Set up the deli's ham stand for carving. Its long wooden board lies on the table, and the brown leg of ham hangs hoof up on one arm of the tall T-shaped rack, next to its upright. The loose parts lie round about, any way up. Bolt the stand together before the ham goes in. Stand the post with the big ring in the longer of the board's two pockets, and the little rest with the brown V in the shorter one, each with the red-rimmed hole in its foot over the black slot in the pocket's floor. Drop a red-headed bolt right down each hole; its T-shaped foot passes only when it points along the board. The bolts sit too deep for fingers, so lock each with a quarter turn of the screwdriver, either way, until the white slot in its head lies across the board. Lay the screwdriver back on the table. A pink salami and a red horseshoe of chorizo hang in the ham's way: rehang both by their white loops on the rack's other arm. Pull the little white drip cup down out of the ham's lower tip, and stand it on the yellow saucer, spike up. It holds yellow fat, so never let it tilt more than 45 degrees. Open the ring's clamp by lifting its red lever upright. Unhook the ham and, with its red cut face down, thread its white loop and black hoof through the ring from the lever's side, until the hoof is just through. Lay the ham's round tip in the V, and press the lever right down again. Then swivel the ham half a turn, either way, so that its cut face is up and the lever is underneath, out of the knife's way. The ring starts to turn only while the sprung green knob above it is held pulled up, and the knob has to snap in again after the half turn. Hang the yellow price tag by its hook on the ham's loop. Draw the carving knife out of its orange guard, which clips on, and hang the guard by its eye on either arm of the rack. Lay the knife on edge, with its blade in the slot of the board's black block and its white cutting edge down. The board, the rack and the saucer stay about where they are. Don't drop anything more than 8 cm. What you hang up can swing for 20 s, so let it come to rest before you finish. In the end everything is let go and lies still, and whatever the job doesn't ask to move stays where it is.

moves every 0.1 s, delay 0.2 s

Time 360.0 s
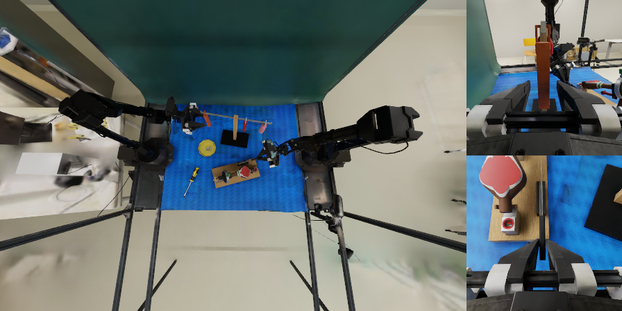C579 R537691283431570481474500597009 L469650321597488481481502402036

L479502506
L482503502
L485503501
L487502501
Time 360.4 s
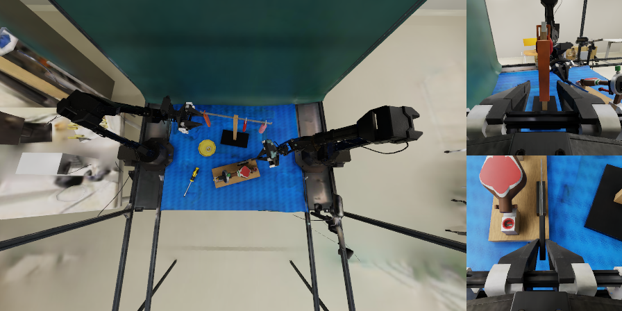C579 R537691283431570481474500597009 L463651323597488481481503402036

L490501501
L491502501
L491502500
L489502501
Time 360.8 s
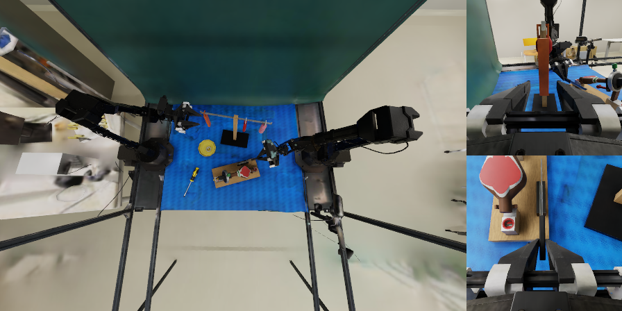C579 R537691283431570481474500597009 L460651323597488481481503402036

L491502501
L494501501
L497501500
L497502499
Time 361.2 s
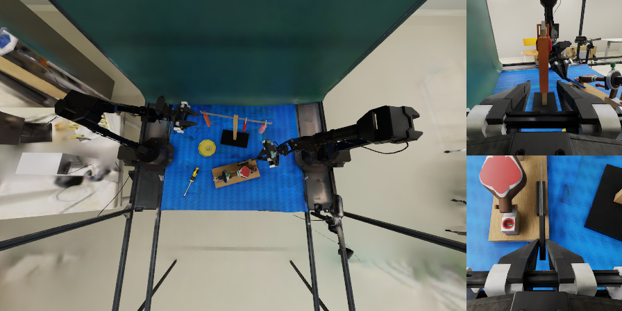C579 R537691283431570481474500597009 L458651324597488481481503402036

L497501500
L497501499
L498501500
hold
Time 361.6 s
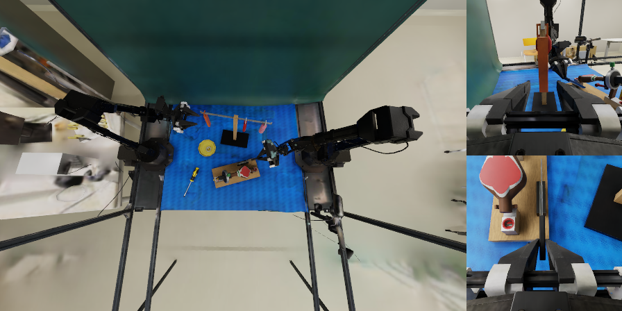C579 R537691283431570481474500597009 L457651324597488481481503402036

hold
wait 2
R500503500501500500492
R499506501502500500492
R500508500502500499492
